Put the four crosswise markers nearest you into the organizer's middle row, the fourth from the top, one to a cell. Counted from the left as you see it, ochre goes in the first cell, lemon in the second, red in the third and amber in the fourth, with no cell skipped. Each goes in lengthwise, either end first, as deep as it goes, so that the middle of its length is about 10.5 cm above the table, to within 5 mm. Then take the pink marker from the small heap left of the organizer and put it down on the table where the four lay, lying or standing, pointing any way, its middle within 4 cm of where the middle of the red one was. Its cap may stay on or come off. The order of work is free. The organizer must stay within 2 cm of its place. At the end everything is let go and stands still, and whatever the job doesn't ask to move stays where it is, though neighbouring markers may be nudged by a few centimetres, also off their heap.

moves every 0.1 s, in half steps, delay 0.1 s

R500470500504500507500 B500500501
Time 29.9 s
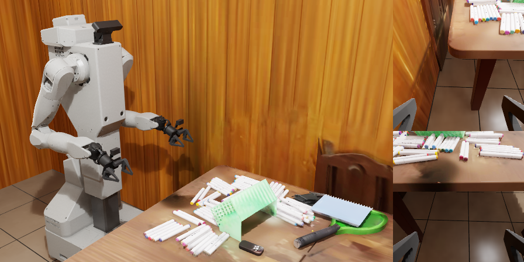C520 R415710668577537449444501417089e288696763 L486708771577538448444501417089e351697855 E500542

R503442505510498515500 L496504498
R508424502508498512500 L496504498
R511418498508498512500 L499504498
R507424503510500515500
R508426502508500512500e481510373
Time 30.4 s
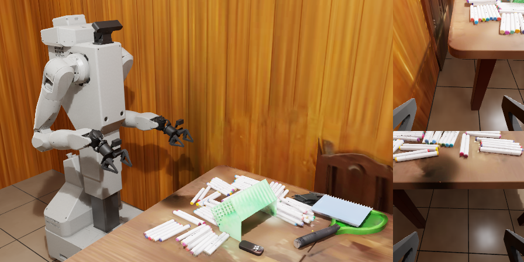C520 R415698669571552453444501417089e292698757 L486708771577538448444501417089e351697855 E500542

R510422501509498511500e413472219
R504424502512494521500e400440140
R496420505513494527500e415416116
R499396510512494526500e442410124 Le505500511
R498380516510494527500e469416161 Le505500511
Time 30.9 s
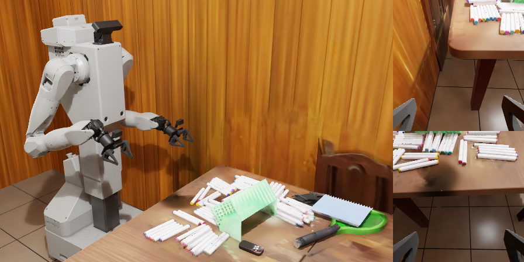C520 R417687668570554453442505419089e289698737 L486708771577538448444501417089e351696855 E500542

R493368519509494528500e479400203
R490378521507492529500e486388253
R490354525502488521500e493376289 L497472499
R491384523499490520500e496384345 L497464499
R493420519499494520500e499400400 L500474500
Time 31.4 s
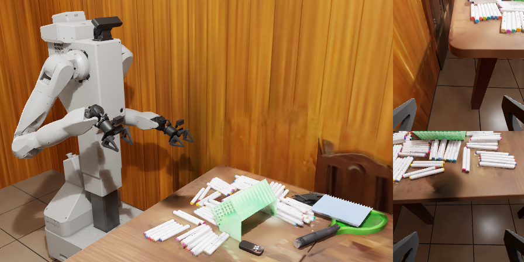C520 R417669669568559457443506418089e286688710 L486707771577538448444501417089e352691856 E500542

R498410516498494508500e503412436 L500466500
R504428509499498506500 L498474501
R509410511498496494500 L499452498
R508440512502498499500 L499466498
R507462510503502505500 L499480498
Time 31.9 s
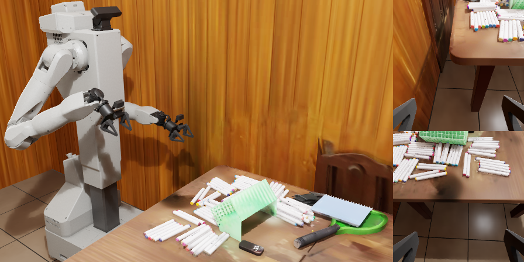C520 R417653671566562458445502416089e286671698 L486700771577537448444501417089e352678856 E500542

R505436508500498500500 L500472500
R505442511503498501500 L500472500
R504458509501502504500 L500476500
R505436508499500498500 L500466500
R507442514504500502500 L497472499
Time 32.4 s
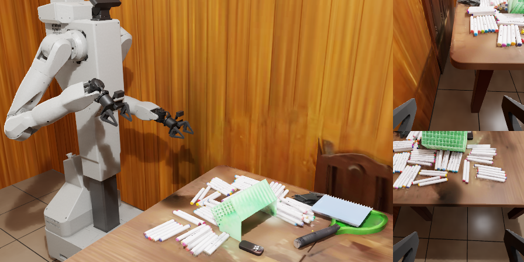C520 R418643672565562457444501417089e287660699 L486696771577538448444501417089e352666856 E500542

R506414513501496494500 L499452498
R504438507500498500500 L499466498
R505460508502502506500 L500480500
R507434510500498500500 L499468498
R507442510503498501500 L499470498
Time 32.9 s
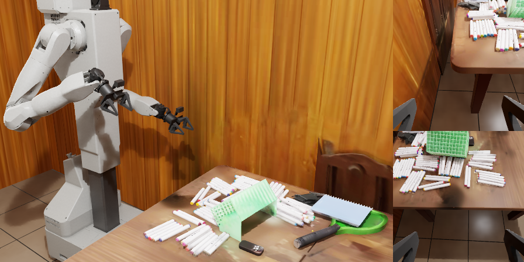C520 R419631673566562457445502417089e288648700 L486690771577538449444501417089e352654855 E500542

R505460508502502506500 L501474497
R506436506500500500500 L501466497
R506442513502500503500 L497472499
R506430513501498497500 L499476498
R504454507502502503500 L499492498
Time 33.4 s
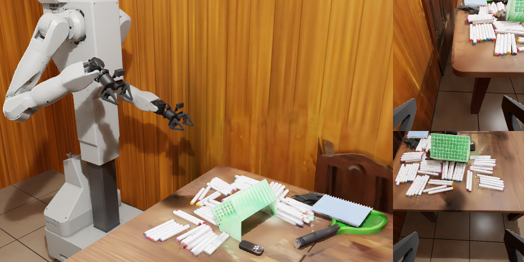C520 R419619675566562457445502417089e288637702 L486684771577538448444502417089e353642854 E500542

R507448510 L497496499
R508444512 L499492498
R507442510 L501490497
R505452508 L501494497
R504458509
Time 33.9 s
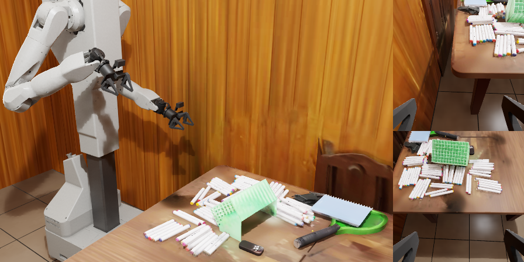C520 R420609676565562457444502417089e289626704 L487683771577538448444501417089e355631853 E500542

R504464509 L498504501e516458499
R504470509 L498506501e517460501
R505478508 L501508502
R504480507 L503510508
R504480507 L502504503
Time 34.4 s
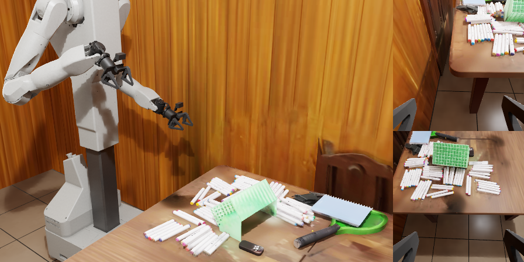C520 R421602676565563457444501417089e290618705 L486683770576538448443501418089e357624851 E500542

R503482508 L501504502
R503484508501498497500 L501504502
R504490507
R502496503
R502498503
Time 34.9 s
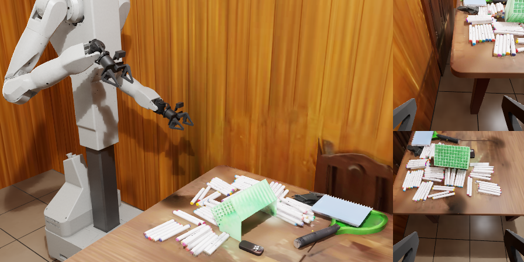C520 R421600677565563457444502417089e290617705 L486683771577538448444501417089e358623852 E500542

R502496503
R503498505
R502498503
hold
R501496502
R501496502
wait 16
B505500498
B510500495
B515500493
B518501493
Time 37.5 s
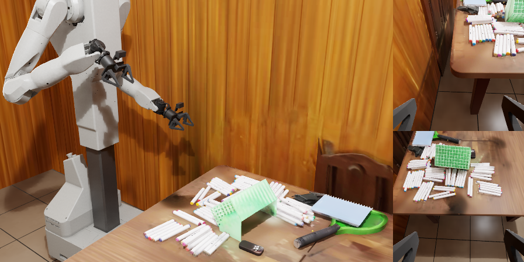C520 R421600677566563458444502417089e290617705 L487684770577538448443501418089e359623851 E500542

B519501492
B520501492
B520501492
B520501492
B520501492
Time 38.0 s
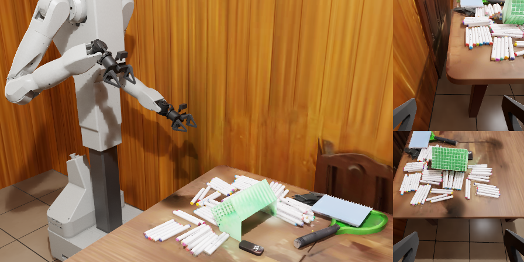C520 R424600672565563456443502418089e294617703 L491684764576538446442501419089e365623848 E500542

B520501492
B519501491
B519501492
B519501492
B520501492
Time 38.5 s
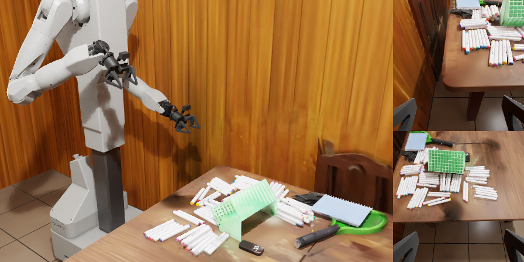C520 R426600668564563455441502419089e297617701 L496684758574538445440501420089e371623845 E500542

B520500492
B520500492
B520500492
B520500492
B520500492
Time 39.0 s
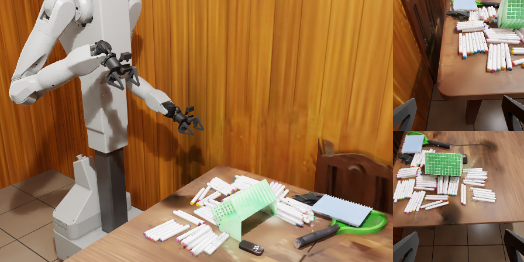C520 R430600663563563454439502421089e301617699 L501684752573538443438501421089e378623841 E500542

B520500491
B520500491
B519499491
B519499492
B519499492
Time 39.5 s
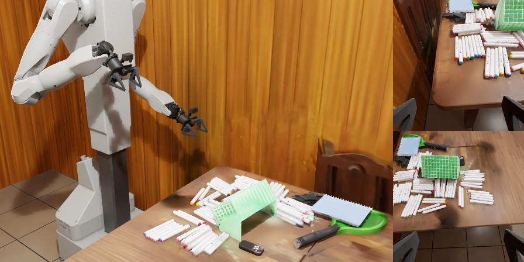C520 R432600658562563452437502422089e304617697 L505684745572538442437501423089e385623837 E500542

B520500492
B520500492
B520500492
B520499492
B520499492
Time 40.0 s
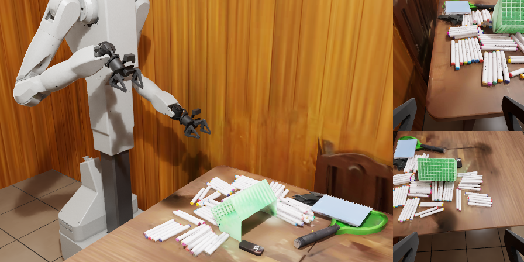C520 R434600653561563451436502423089e307617695 L510684739571538440435501424089e391623833 E500542

B520499492
B520499492
B520500492
B520500491
B520500491
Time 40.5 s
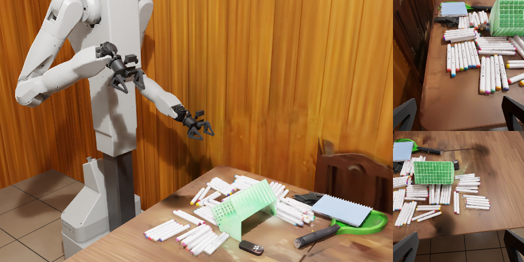C520 R437600648560563450434502425089e310617693 L514684732569538439433501425089e397623829 E500542

B520500492
B520499492
B520499492
B520499492
B520499492
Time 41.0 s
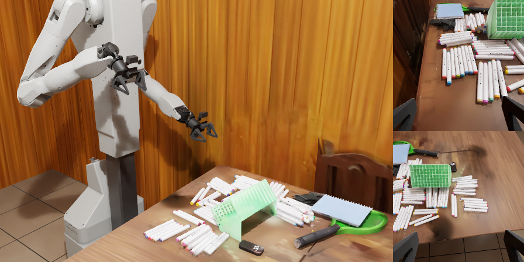C520 R439600643558563448433502426089e314617690 L518684725568538437432501427089e403623825 E500542

B520500492
B519500492
B519500492
B519500492
B520499492
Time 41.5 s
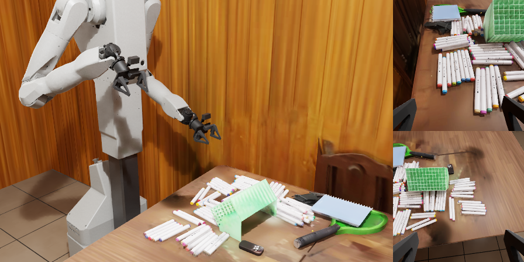C520 R441600638557563447431502428089e317617688 L521684719567538436430501428089e409623821 E500542

B520499492
B520499492
B520500492
B520500491
B520500491
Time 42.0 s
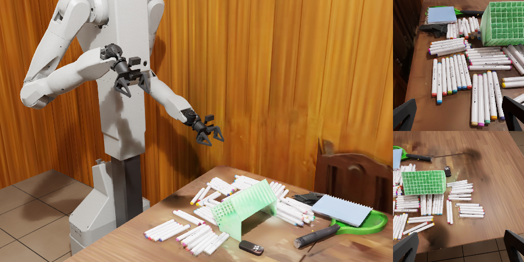C520 R443600633556563446430502429089e320617686 L525684712565538434429501430089e415623816 E500542

B520500492
B520499492
B520499492
B520499492
B520500492
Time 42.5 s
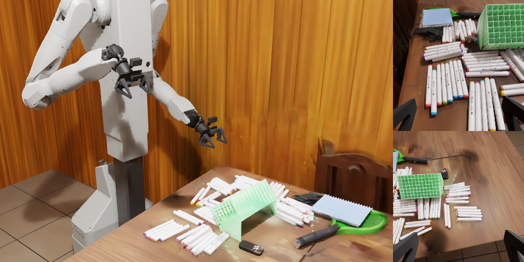C520 R445600628555563445428502431089e323617683 L528684705564538433427501432089e421623812 E500542

B520500492
B520500492
B520500492
B520499492
B520499492
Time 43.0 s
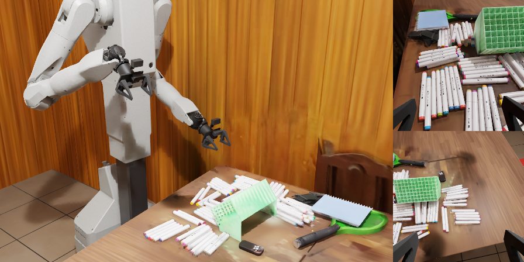C520 R446600623554563443427502432089e326617681 L532684698562538432426501433089e426623807 E500542

B520499492
B520500492
B520500492
B520500492
B520500491
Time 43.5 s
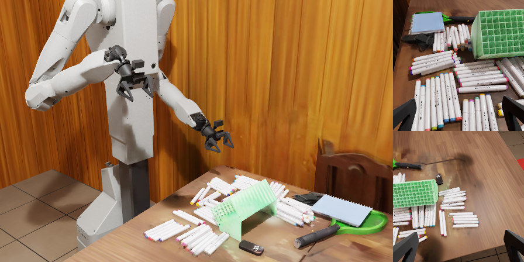C520 R448600617553563442425502434089e328617678 L535684691561538430424501435089e432623802 E500542

B520500491
B520500492
B520499492
B520499492
B520499492
